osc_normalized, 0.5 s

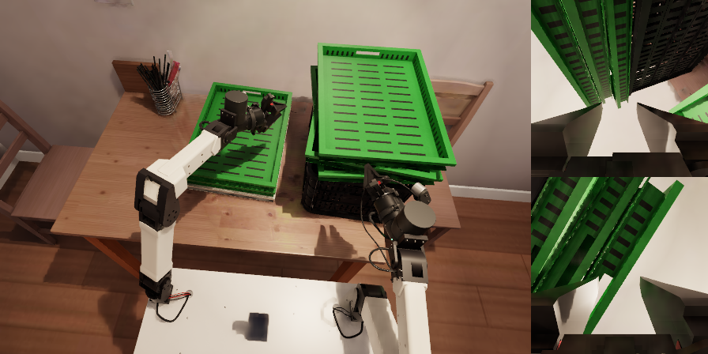R 267 -253 378, 96 28 -6, -10 53 84, 41. L 511 -19 324, 62 -75 -25, 2 34 -94, 40. Camera -177 -16 1004, 54 3 -84, 8 -100 2

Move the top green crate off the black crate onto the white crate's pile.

[0.023, -0.315, 0.040, 0.470, 0.020, -0.241, 0.09, -0.054, -0.268, 0.183, -0.291, 0.047, -0.045, 0.10]
